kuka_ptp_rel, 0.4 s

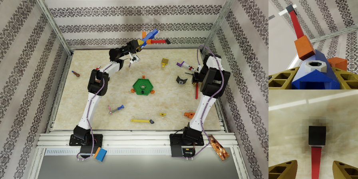R joints -21 131 105 -71 1 -8, 382 -451 37, -13 3 -99, -21 -98 0, 45. L joints -19 153 123 75 54 79, 527 -44 302, 9 -90 42, 51 -32 -80, 38. Camera -173 -11 966, 49 2 -87, 0 -100 -2

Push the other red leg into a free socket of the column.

R: PTP_REL {A1 0.09, A2 0.03, A3 -0.11, A4 0.12, A5 -0.01, A6 0.09}
R: GRIP(44.3)
L: GRIP(0.0)
